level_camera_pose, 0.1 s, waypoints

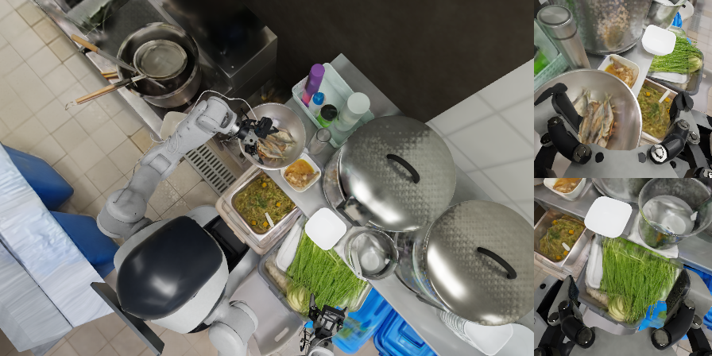R 229 1120 -285, 29 57 77, 93 1 -36, 120. L 21 1095 261, 81 43 -39, -38 -11 -92, 120. Camera 1348, 1 99 14, 100 -1 0
R557780179529557577593501464120 L505774315581543461462489408120

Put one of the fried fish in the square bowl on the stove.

L515784308563568462453495412120
